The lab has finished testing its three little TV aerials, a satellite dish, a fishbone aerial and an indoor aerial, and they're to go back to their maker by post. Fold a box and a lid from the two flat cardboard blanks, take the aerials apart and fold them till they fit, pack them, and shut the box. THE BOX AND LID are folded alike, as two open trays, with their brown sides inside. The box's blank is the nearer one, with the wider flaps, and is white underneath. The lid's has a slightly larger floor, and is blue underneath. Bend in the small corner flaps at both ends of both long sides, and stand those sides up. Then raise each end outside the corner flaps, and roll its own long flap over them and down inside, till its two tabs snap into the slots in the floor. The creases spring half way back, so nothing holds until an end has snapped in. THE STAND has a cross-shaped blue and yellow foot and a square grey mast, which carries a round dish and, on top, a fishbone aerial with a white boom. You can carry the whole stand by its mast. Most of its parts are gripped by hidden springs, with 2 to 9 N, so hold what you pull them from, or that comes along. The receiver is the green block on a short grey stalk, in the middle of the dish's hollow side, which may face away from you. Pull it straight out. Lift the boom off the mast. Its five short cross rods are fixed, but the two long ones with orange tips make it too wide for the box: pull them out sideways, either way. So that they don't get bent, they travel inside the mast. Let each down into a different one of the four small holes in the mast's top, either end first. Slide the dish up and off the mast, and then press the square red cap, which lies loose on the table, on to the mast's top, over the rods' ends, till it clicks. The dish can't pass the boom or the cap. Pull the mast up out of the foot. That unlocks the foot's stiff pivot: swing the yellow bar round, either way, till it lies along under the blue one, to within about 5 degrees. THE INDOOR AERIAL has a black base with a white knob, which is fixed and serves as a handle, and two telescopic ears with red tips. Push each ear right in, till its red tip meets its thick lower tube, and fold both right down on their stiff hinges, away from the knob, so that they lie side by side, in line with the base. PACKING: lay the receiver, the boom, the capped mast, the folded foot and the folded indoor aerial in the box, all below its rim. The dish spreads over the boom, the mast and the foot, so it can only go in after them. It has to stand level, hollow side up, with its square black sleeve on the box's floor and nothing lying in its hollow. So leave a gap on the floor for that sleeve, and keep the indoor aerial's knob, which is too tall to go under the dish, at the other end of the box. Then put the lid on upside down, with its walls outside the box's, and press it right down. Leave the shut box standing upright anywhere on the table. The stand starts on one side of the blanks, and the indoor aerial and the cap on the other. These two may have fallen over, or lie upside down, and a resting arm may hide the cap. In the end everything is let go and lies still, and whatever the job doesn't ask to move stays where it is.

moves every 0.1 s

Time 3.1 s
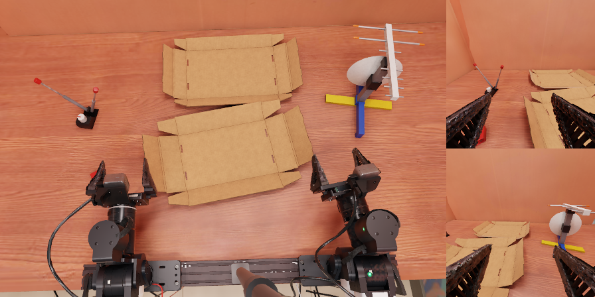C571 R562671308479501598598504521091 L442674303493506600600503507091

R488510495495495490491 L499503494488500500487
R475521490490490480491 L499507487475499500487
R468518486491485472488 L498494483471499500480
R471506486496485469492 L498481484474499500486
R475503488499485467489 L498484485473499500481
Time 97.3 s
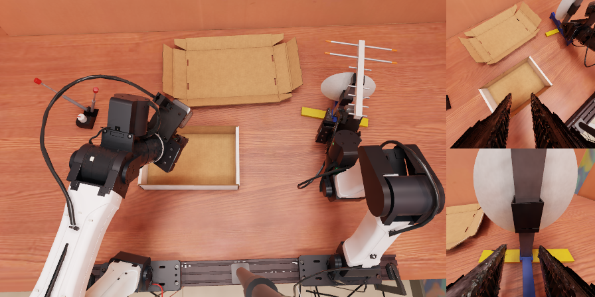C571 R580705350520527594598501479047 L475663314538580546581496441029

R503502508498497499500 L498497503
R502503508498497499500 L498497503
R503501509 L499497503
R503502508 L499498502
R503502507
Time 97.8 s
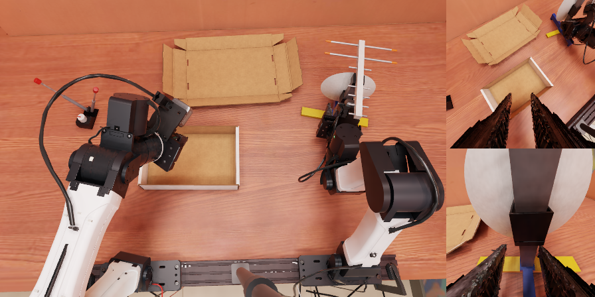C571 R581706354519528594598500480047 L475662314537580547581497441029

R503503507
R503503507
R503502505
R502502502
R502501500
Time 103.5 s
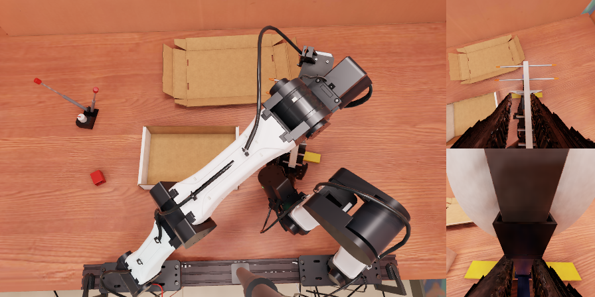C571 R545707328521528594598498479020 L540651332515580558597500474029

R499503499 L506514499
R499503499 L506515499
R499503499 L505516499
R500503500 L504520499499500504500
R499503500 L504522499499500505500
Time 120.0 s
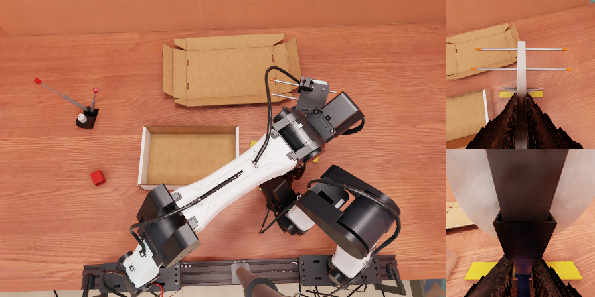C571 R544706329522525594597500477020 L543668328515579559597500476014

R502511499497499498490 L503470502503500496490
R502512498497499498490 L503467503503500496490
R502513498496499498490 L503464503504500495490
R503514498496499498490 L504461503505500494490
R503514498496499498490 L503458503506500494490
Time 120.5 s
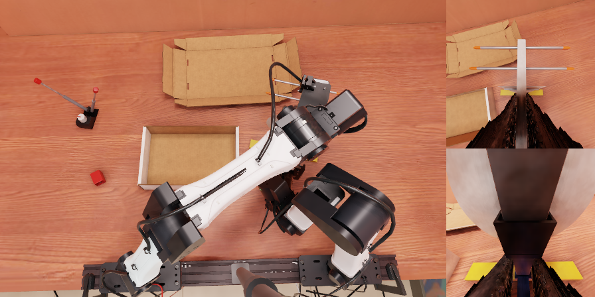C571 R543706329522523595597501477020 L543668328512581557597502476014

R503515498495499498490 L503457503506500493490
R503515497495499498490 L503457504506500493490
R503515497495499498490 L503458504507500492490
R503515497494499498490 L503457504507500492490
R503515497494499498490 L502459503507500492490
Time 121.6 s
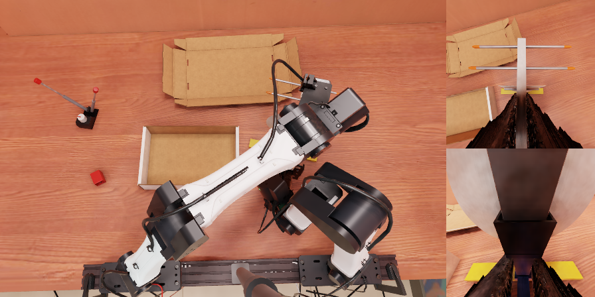C571 R543706329523522595597502476020 L543668328511582556597504475014

R505515495492497497490 L502450505512499486490
R505515495491497497490 L502447505513498485490
R505515494490496495490 L501450504512498486490
R506515493490496495490 L500464503509498490490
R506514493492496496490 L499482502505499495490
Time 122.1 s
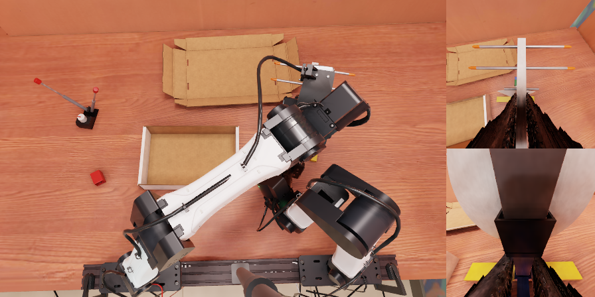C571 R543707330522525594597501477020 L544655330522573565597492476014

R505514494493497497490 L499490501503499497490
R505514494493497497490 L499490501503499498490
R505514494493497497490 L499487501503499497490
R506514493493497497490 L499486501503499497490
R506514493493497497490 L500486501503499497490
R505514494493497497490 L499486500503499497490
R505514494493497497490 L499485501503499497490
R505514494493497497490 L499485500503499497490
R505514493493497497490 L500485500503499497490
R505514493493497497490 L500485501503499497490
R505514494493497497490 L500485501503499497490
R505514494493497497490 L500485501503500497490
R505514493493497497490 L500485501503500497490
R506514493493497497490 L500485500503500497490
R505514493493497497490 L500485500503500497490
R505514494493497497490 L500485501503499497490
R505514494493497497490 L500485501503500497490
R505514494493497497490 L500485500503500497490
R505514493493497497490 L500485500503500497490
R506514493493497497490 L500485500503500497490
R506514493493497497490 L500485501503500497490
R505514494493497497490 L500485500503500497490
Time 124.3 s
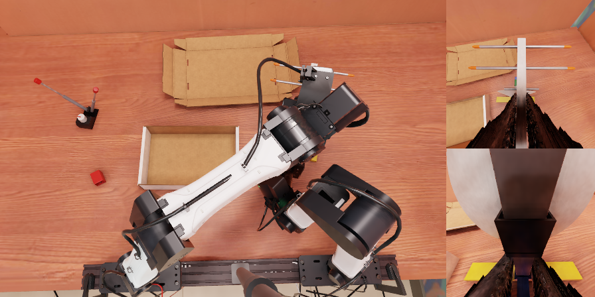C571 R543707330522525594597501477020 L544656330522573565597492476014

R505514494493497497490 L499486500503500497490
R505514494493497497490 L500487500503500498490
R505514493493497497490 L499489500
R506514493493497497490 L500491500
R505514493493497497490 L500491500
R505514494493497497490 L481483504508511499490
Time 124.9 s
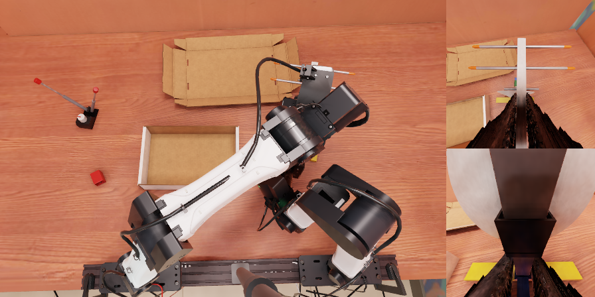C571 R543707330522525594597501477020 L544655330524571566596491475014

R505514494493497497490 L462475507514523499490
R505514494493497497490 L444468507517533502490
R505514493493497497490 L440463507519538504490
R503505494495497498490 L456474503520543508490
R501495495498498498490 L472487498519547511490
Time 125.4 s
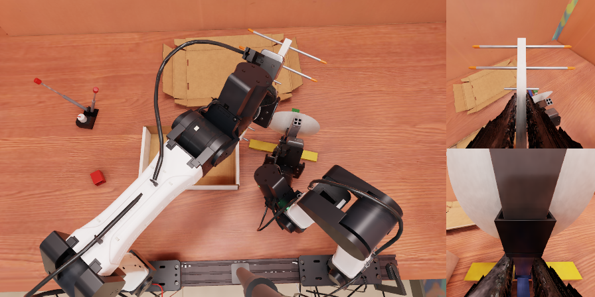C571 R543707330522526594597500477020 L519643336546555570584499446014

R500489497500494499490 L484496496520548513490
R501484499502491500490 L489496495523547513490
R500485501502482499490 L490490494527546510490
R498485505502473498490 L490486494530544508490
R495485507501466497490 L489485493533542507490
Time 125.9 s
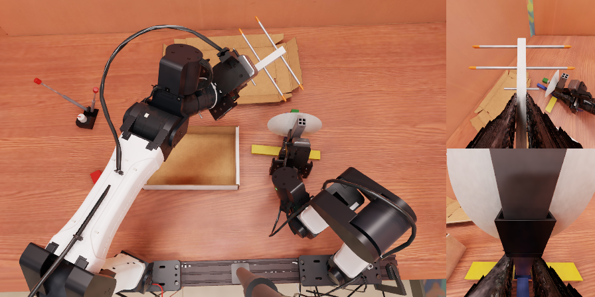C571 R545706329505529596600502494020 L508643340568547557549529418014

R490485507502462496490 L489486493535540506490
R485485505503458497490 L488487492537538505490
R480486501504455497490 L488487492538537504490
R477486496504453498490 L491490491538535503490
R475486491505452498490 L494494492539533502490
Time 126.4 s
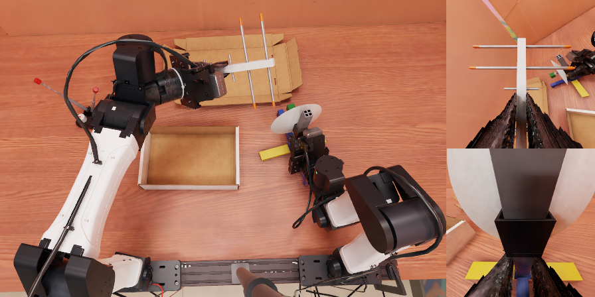C571 R548705332468532589594502533020 L500637341584528546516569429014

R473486488505451499490 L500502492538530501490
R473487485506450500490 L503507492537528501490
R474486481507450501490 L506509490536526500490
R477486477508451502490 L508509489536524499490
R480485475510452502490 L511512488535523499490
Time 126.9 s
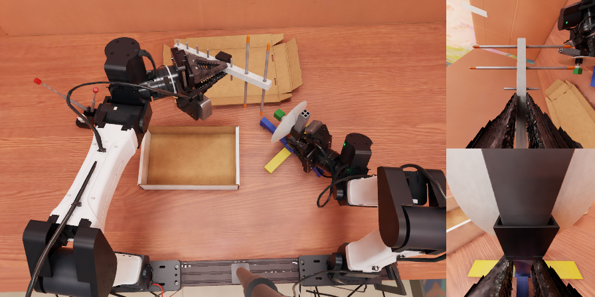C571 R544706330428535560566507575020 L501635340595507531501597476014

R483485474511453503490 L512515488534522499490
R486488476513458504490 L509515490521517500490
R488491478515463505490 L506515492507512501490
R491499486516475505490 L503510494501508501490
R495508493517486503490 L502508497500506500490
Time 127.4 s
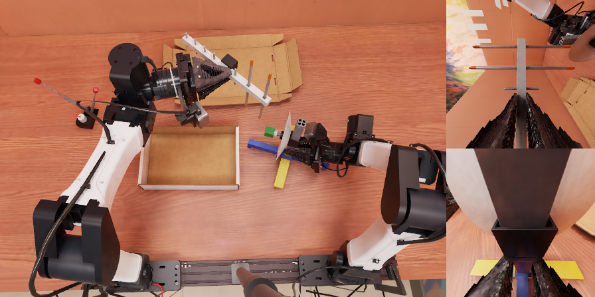C571 R541706323407530523526508596020 L502637338598500520500600501014

R498507498514494501490 L502508498499505500490
R499503500507498501490 L502509499498505500490
R501503500503499499490 L502510499497504500490
R501503500503500498490 L502509500497504500490
R501503500503500498490 L502510500497504500490
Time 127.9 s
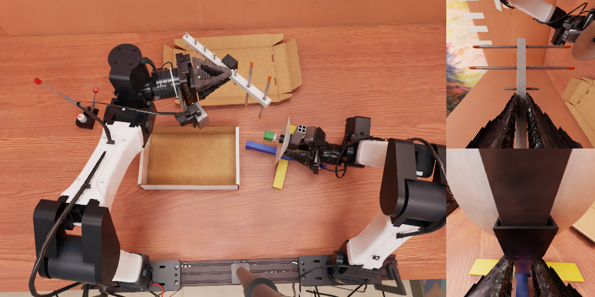C571 R540706322406526521523503597020 L502637338598500519500600502014

R501503500502500498490 L502509500497504500490
R501503500502500498490 L502509500497504501490
R501503500502500498490 L502510500496504501490
R501503500502500498490 L502509500497504500490
R501503500502500498490 L502507500498504500490
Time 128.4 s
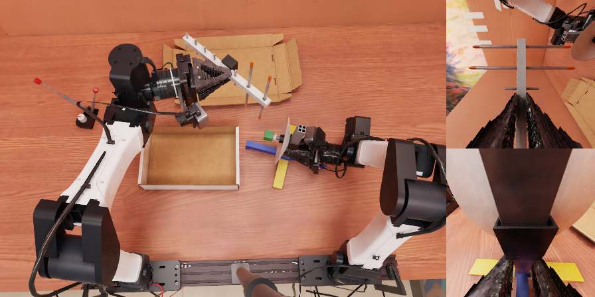C571 R540706322406526521523503597020 L502637338598500519500600502014

R501503500502500498490 L501508500498504500490
R501503500502500498490 L502509500497504500490
R501503500 L502509500497504500490
R501503500 L502509500496504500490
R501503500 L502509500496504500490
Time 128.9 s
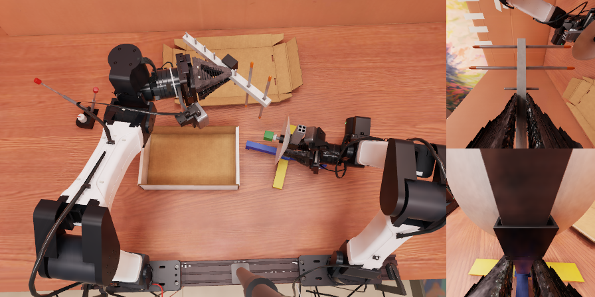C571 R540706322406526521523503597020 L502637338598500519500600503014

R501503500 L502510500496504500490
R501503500 L502510500496504500490
R501503500 L502510500496504501490
R501503500 L502510500496504501490
R501503500 L502509500497504500490
R501503500 L502507500498504500490
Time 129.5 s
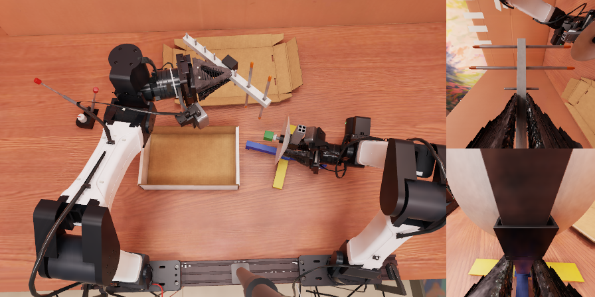C571 R540706322406526521523503597020 L502637338598500519500600502014

R501503500 L502507500497504500490
R501503500 L502508500497504500490
R501503500 L502508500497504500490
R501503500 L502508500497504500490
R501502499501500498506 L502508500497504500490
R500501499 L502509500496504500490
R500500498501499499514 L502509500496504500490
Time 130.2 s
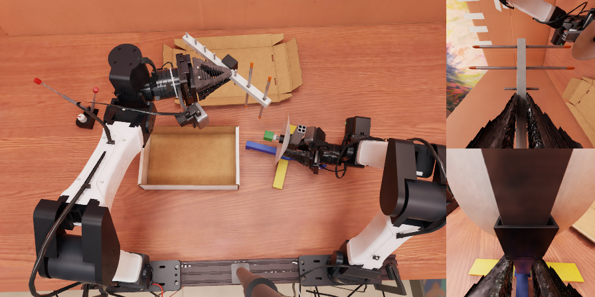C571 R540706322406526521523502597022 L502637338598500519500600503014

R500500498501499499510 L502509500496504500490
R499498498501499500520 L502509500496504500490
R499494499501499501514 L502509500497504500490
R513490496501499501507 L505510500497503500490
R527486493 L509510498
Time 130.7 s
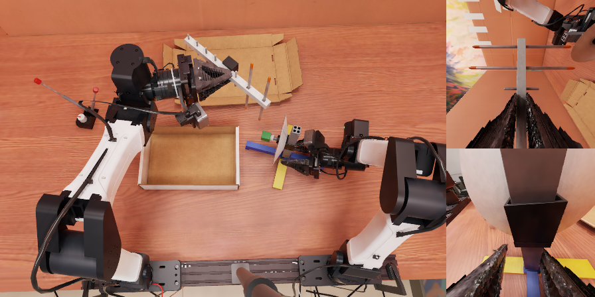C571 R541707318406528517522514597044 L503639338598500517500600501014

R540481501511499500500 L512511497
R531483509520498499500 L511510498
R528480508523500495500 L510511501
R529474502518503494500 L511511502
R533469498512506493500 L513513502
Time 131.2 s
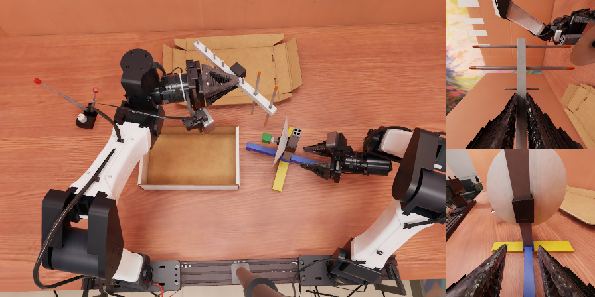C571 R553703315406527521525512596044 L507642336599500514500600501014

R525459498511506492500 L510511503
R515452495509506493500 L506508503
R508449492506507494500 L503504504
R505463494504506496500 L502503503
R503465492499509497493 L502503503
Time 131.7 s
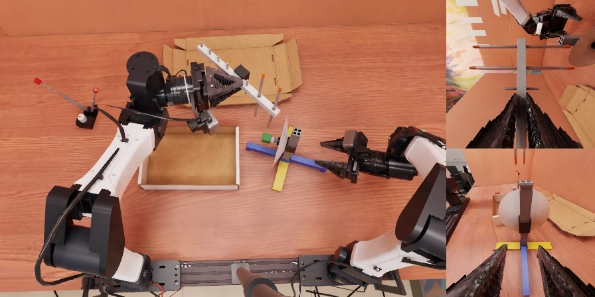C571 R558688313410533530531500595043 L508643336599500514500600500014

R502463489496511498493 L502503503
R502453487496514496500 L502503503
R502464491497511498500 L502503503
R502466489494512499500 L502503503
R502465488493513500500 L502503503
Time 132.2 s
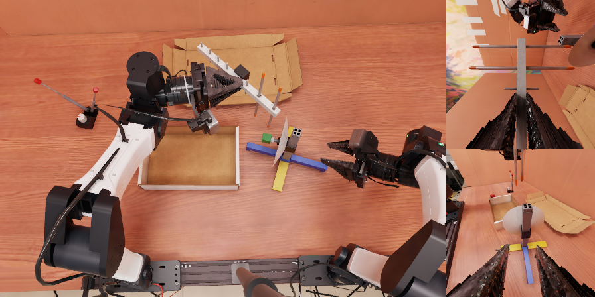C571 R558675309417539539542499591038 L508644336599500515500600500014

R502455486495514498500 L502502502
R502464490497511499500 L502502501
R503462493497512498493
R502458492497513497493
R502448489498514495500
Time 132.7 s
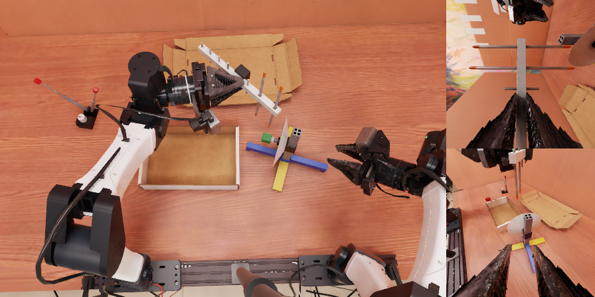C571 R558662304425546548554501584031 L509644337599500516500600500014

R501459492499511497500
R496462496499510498500
R489461499497509499500
R483451498498510499500
R477451502499508500500
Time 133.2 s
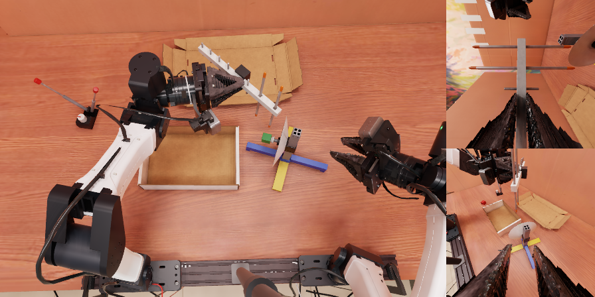C571 R555648304432550553561499579031 L509644337599500516500600499014

R474457506498508502500
R472461509497507503500
R483472504496508503500
R483471505497507503500
R479469509499506502500
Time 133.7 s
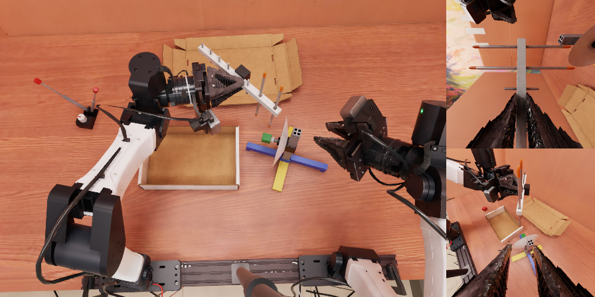C571 R545640308433552553563501578031 L509644337599500516500600499014

R475463511501505502500
R483469507501506502500
R488472506501506502500
R489473504501505502500
R488472504503504502500
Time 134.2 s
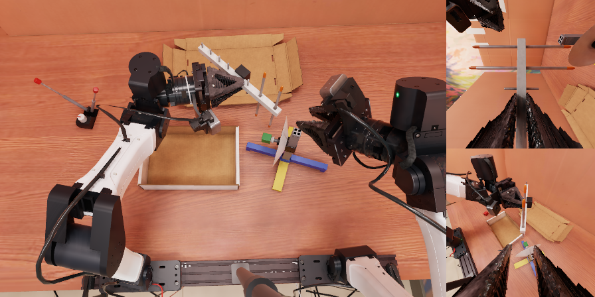C571 R536633312434554553563502577031 L509644337599500516500600499014

R490473503503504502500
R492475501504503502500
R494476500504503502500
R495477499504502502500
R495476499504502502500
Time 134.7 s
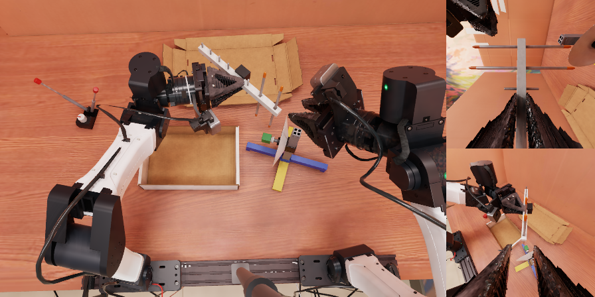C571 R532629315435554553565502576031 L509644337599500516500600499014

R495477499504502502500
R495477498504502502500
R497479497504501502500
R499481496504501502500
R500483494504501502500
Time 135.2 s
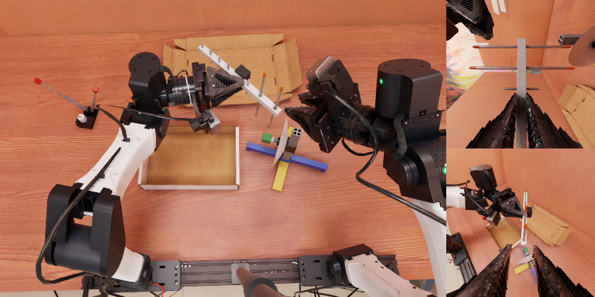C571 R531627316436554554565502576031 L509644337599500516500600499014

R500483493504501503500
R500483493504501503500
R500483493504501503500
R500483493504500502500
R500483493504500502500
